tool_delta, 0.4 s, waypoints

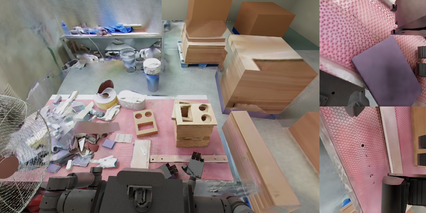R 257 1106 404, 6 97 24, -78 20 -59, 103, tips -60 -38 150, -92 -155 147, -67 -173 144, -6 -90 64. L 70 1198 350, 6 100 -7, 56 2 83, 96, tips -59 61 142, -81 168 130, -59 194 128, -11 105 32. Camera 1216, 0 74 67, 100 -1 0

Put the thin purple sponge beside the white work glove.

R502498500500500500503t500500500i500500500m500500500r500500500 L500496501499501501471t502512493i506489500m503495501r500500500
